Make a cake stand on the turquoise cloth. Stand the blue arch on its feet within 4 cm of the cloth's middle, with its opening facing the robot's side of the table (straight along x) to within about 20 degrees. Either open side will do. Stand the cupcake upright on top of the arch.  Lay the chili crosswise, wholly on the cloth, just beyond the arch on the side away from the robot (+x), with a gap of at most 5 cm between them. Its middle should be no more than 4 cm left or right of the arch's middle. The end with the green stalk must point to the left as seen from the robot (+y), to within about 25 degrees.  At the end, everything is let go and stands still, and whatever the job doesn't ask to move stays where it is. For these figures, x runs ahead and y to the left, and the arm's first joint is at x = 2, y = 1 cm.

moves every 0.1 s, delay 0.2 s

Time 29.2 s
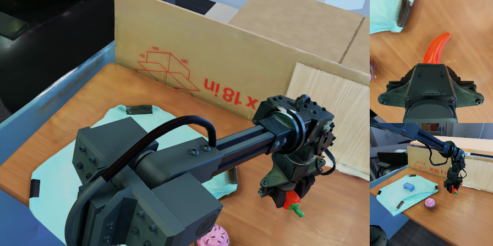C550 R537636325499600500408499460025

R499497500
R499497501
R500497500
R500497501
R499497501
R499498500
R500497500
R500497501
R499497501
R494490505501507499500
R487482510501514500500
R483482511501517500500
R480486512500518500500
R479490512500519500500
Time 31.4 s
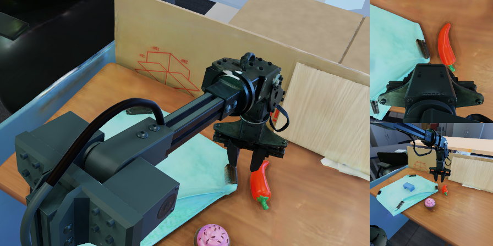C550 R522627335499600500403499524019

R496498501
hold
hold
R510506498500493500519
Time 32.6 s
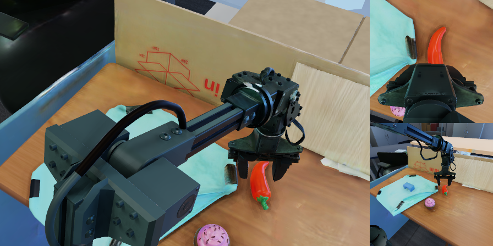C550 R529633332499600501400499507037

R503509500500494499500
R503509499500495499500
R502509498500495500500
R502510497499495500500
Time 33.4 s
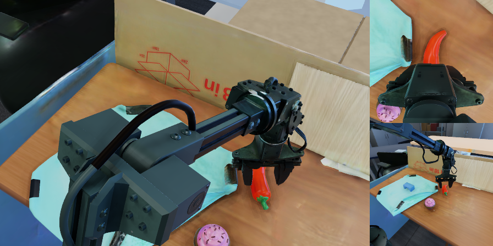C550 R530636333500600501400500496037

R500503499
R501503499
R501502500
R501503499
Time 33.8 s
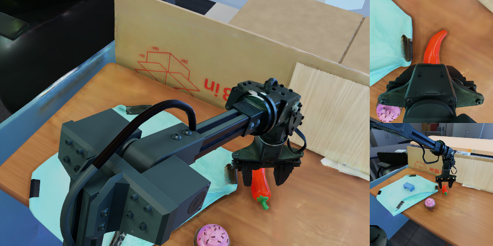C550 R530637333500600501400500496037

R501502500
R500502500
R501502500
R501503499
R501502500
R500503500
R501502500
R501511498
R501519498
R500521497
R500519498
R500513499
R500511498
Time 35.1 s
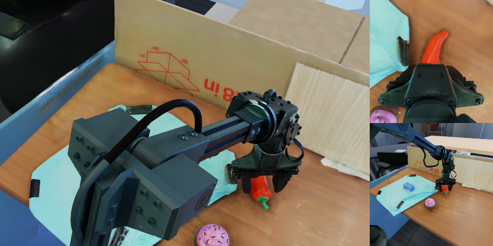C550 R530643333500600501400500496037

R500507498500500500479
R500504499500500500479
R500502499500499500488
R500502499500499500491
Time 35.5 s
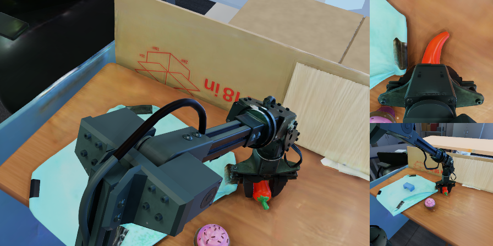C550 R530645333500600501400500496026

R500503499500499500491
R500503499500499500491
R501490500501500499490
R502477501
R501471501
R502469502
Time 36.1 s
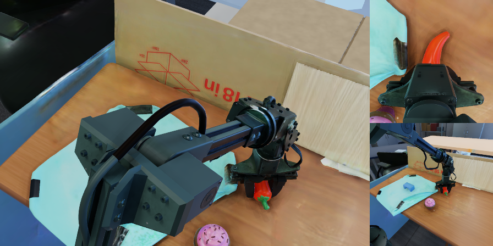C550 R529644332498600499400498496026

R503478502503500498490
R502490501503499498490
R501497500
R501497500
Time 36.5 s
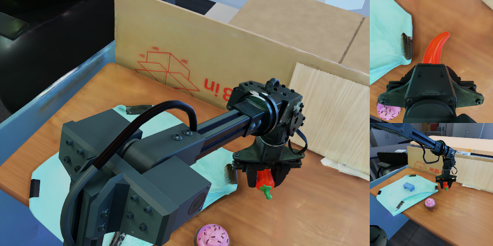C550 R530636332499600500400499496026

R501498500
R501498500
R501498500
R501497500
R501497500
R502498500
R501498500
R501498500
R501498500
R495491504501508499490
R489485509501517499490
R484487509500520500490
R481492508500518501490
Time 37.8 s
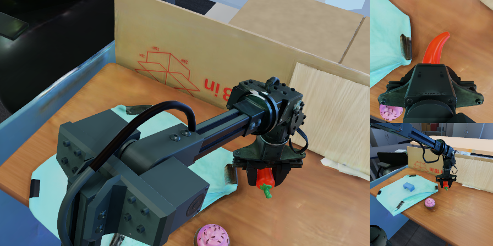C550 R529634332499600500401499510026

R481494509500518500490
R482494509500518499490
R482496510501518500490
R481498509501518500490
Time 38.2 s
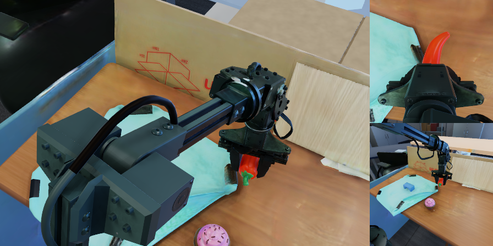C550 R523632336499600501408499539025

R482499510501518499490
R482499512502517499490
R482500512502517499490
R483500510501518499490
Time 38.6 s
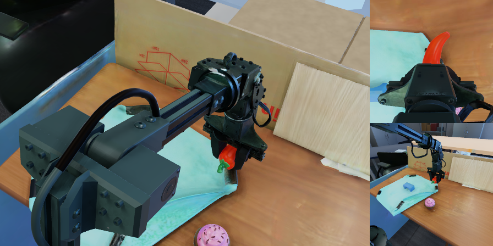C550 R516631340499600500423499563025

R482505509500518500490
R482511508498518501490
R482508510499517500490
R483502513501517499490
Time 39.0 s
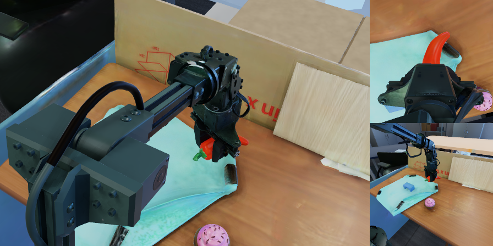C550 R510632343499600501445499583025

R482501513502518499490
R482503511501518499490
R483504511501517500490
R483504511501517499490
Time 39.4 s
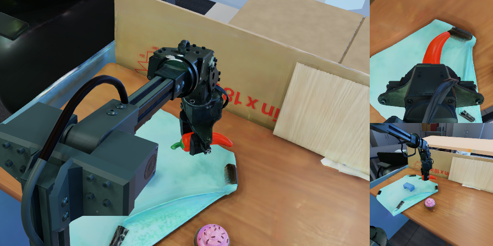C550 R503632347500600501471499596025

R483505512501518499490
R482504512501517499490
R483505512501517500490
R483506512501518500490
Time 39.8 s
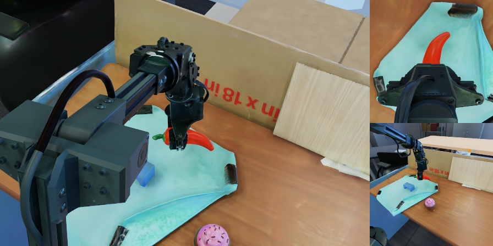C550 R496634350499600500499500600025

R484508511502518499490
R483510510501518499490
R486513507500516500490
R490514504500512500490
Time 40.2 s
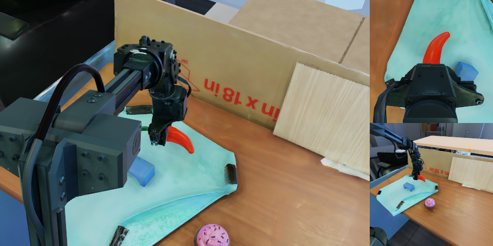C550 R490636354500600500528500596025

R494512503500510499490
R495508502500506500490
R497508502500502500490
R498509501501502500490
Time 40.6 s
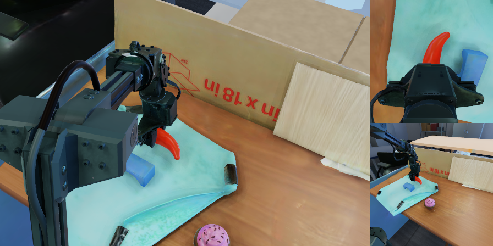C550 R488640355500600500542500591025

R499510501501503500490
R498510500500503500490
R498508499
R498507499
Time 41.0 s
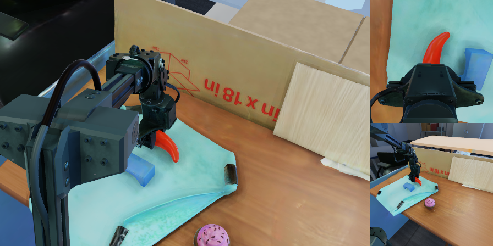C550 R488642356500600501546499589025

R498507500
R498506500500499500519
R498504499500499500519
R498503500500499499513
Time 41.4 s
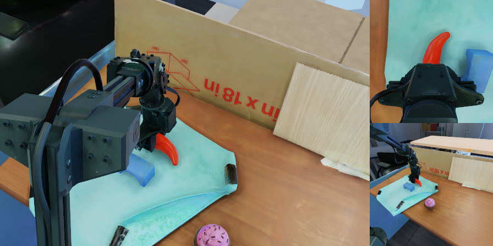C550 R488644356500600501547500588030

R498502500
R498502500
R499502500
R499502500
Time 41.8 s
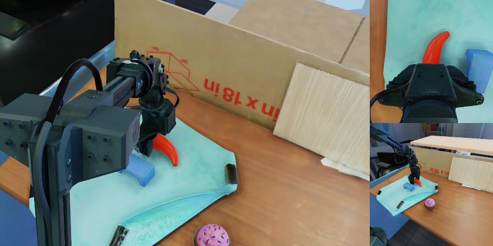C550 R487644355500600499547501588043

R499502500
R499502500
R499502500
R499502500
R499502500
R499502500
R499502500
R499502500
R499502500
R499502500
R499502500
R499502500
R499502500
R500479501501499500500
R499455502502499499500
R505461495501491499500
R511470491503482500500
R512484483501479500508
R511489481500480500508
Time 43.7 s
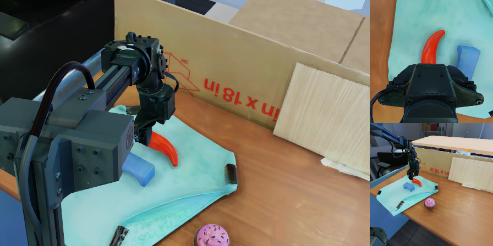C550 R488633354500600500533500594043

R511491480501481499505
R511493482503481499500
R511495481502481499500
R512496480501481499500
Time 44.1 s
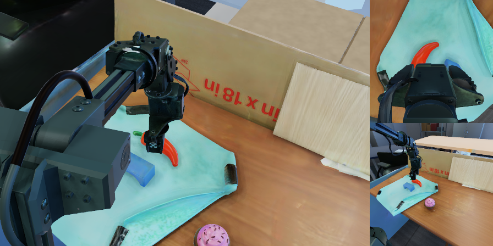C550 R492630346500600500504500600050

R511496479501481499500
R511497480502481499500
R511497480502481499500
R511498479501482499500
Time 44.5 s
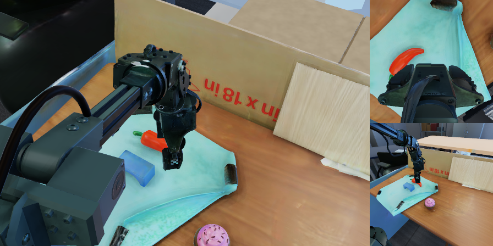C550 R496629338500600500475500597050

R511498479501482500500
R511497479501481500500
R511498479502481499500
R510498480502482499500
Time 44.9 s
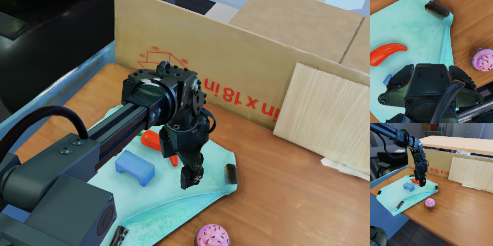C550 R501628329500600500448501586050

R510498480501482499500
R510498480501481499500
R510500479502482500500
R509501479502482500500
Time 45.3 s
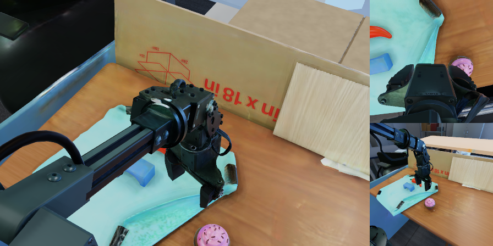C550 R505627321500600500426500567050

R510502481502483499500
R508502484502485499500
R507502488501489499500
R504505492500492500500
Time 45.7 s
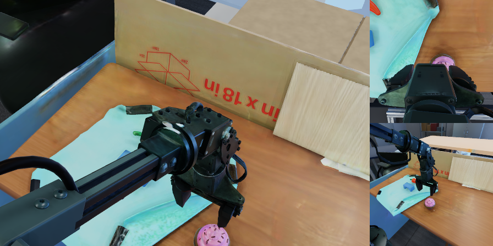C550 R508628314499600501411499546050

R503507494500493500500
R502507495500494500500
R502507495500495500500
R502507496500495500500
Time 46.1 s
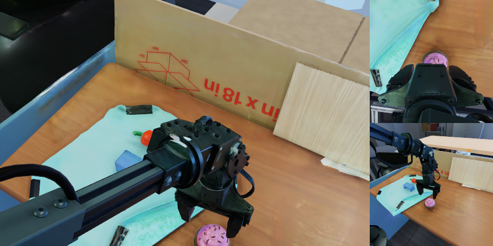C550 R510630311499600501407499535050

R501508495500495500500
R501507496500495500500
R501504497
R501502499
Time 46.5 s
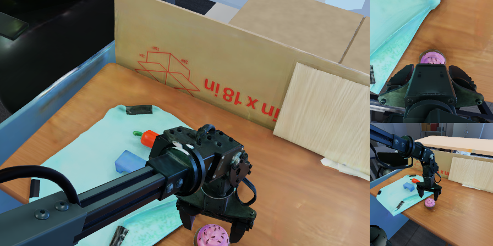C550 R510631310500600501405499530050

hold
hold
hold
hold
hold
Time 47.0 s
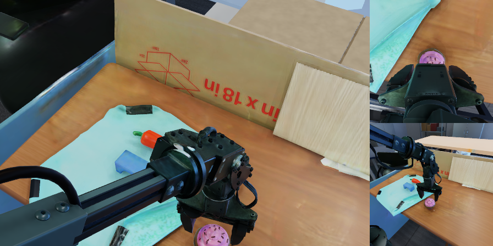C550 R510631310500600501404500529050

hold
hold
R500507499
R500513499
R499515498
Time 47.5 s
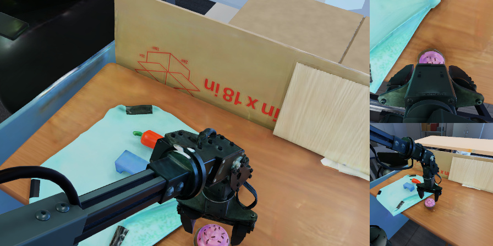C550 R511633309500600502404500529050

R500513499
R500509500
R500506500
R499503500500501500480
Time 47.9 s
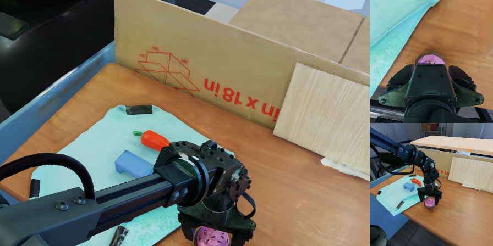C550 R511638309500600501404500529050

R499501500500501500480
R500500501500500500489
R500500500500500500490
R500500500500501500490
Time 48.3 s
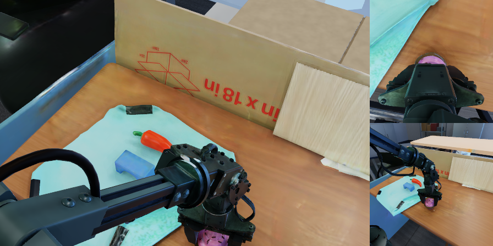C550 R511638309500600501404500529042

R501489501501501500490
R501478502502500499490
R500472501
R502467503
R502477503
R502489503
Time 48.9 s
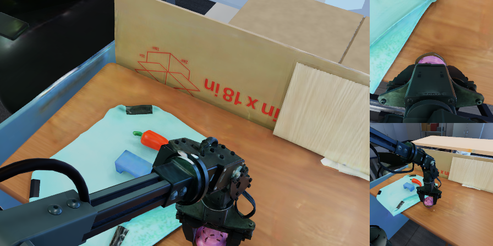C550 R510632308498600500404498529042

R501495501
R501495501
R501495501
R501495501
R500496501
R501495501
R501496501
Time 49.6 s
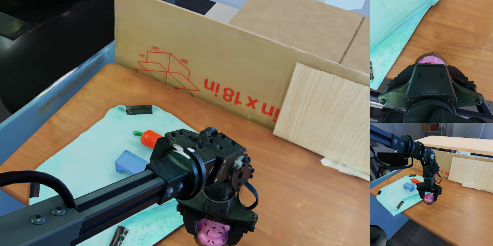C550 R510630308499600500404499529042

R501497501
R501497501
R501497501
R501497501
R500497502
R500497502
R500497501
R500497500
R500498501
R500498501
hold
R500498501
hold
R500498501
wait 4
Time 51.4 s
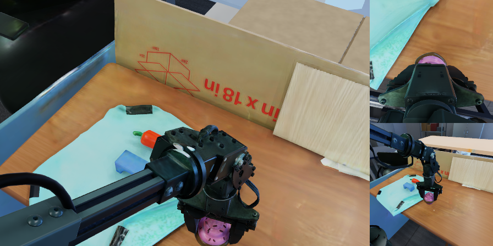C550 R510629309499600501404499529042

R491490508500494500490
R483480516499488500490
R478484524500487499490
R475493527499488500490
R476499524497490501490
R477500524497489500490
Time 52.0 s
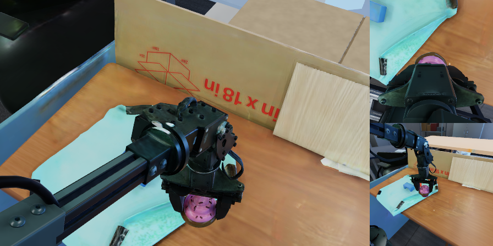C550 R503623316499600501401499515042

R475501526498487499490
R477501524498487499490
R478502524498488499490
R477504525498488499490
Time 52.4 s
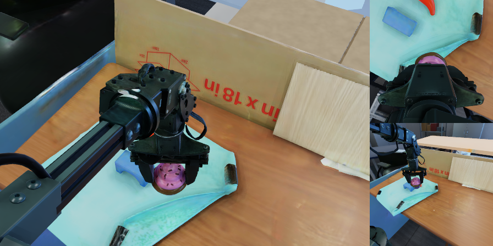C550 R493621327499600502400499499042

R476505524498488500490
R480510521499488500490
R485514518500489499490
R487515515500490499490
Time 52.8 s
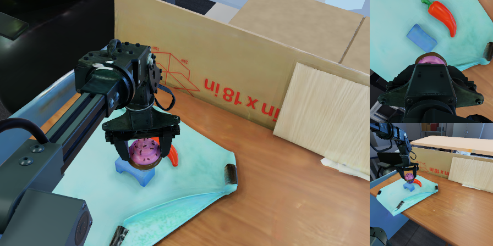C550 R485621335499600501401499484042

R490513514500491499490
R493510511500493499490
R496511506500496499490
R499512501
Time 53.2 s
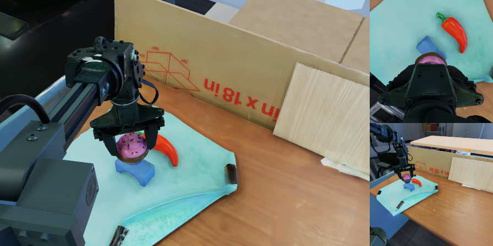C550 R481625340499600501403499474042

R500512499499498499490
R500513498
R500513497498498500490
R500512497498498500490
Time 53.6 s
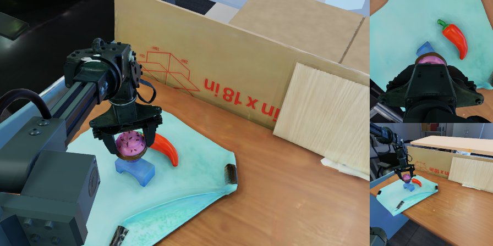C550 R480627342499600503404500473042

R499511498
R499509499
R500508499
R500507499
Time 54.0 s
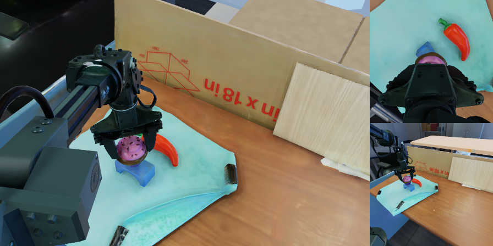C550 R480629341499600502404500472042

R500506499
R500505499
R500506498
R500504499
R500504499
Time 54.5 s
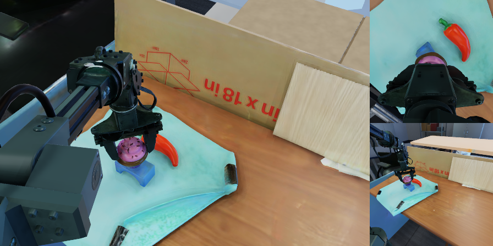C550 R480630341499600501404499472042

R500503500
R500503499
R500503499
R500503500
R500503499
R500503499
R500503499
R500503499
R500503499499499499514
R500503499499499499510
R500503499499499499507
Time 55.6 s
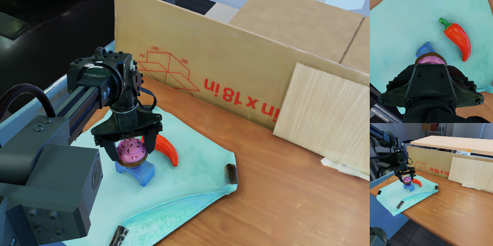C550 R480630341499600501404499471046

R500503499
R500503499
R500503499
R500490499500500500500
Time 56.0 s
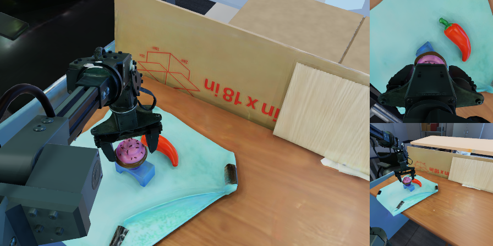C550 R480630341499600501404500471050

R500476500502500499500
R499467497
R498462497
R497467495502501499500
R496475494501503500500
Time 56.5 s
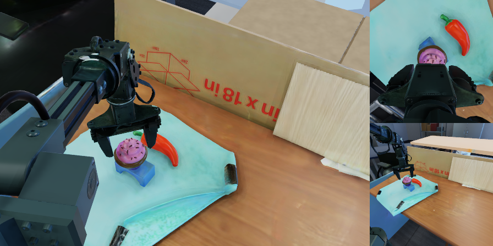C550 R480621339499600500404499471050

R497487496
R499494500
hold
hold
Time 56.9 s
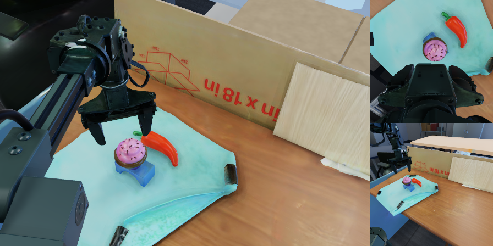C550 R479616338499600500404499472050

hold
hold
hold
hold
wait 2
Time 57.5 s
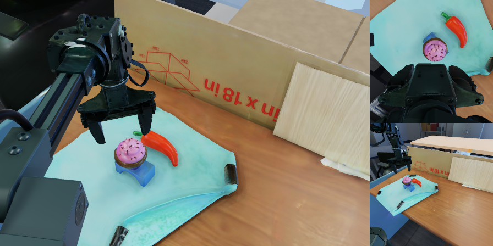C550 R479615338499600500404499473050

hold
hold
hold
hold
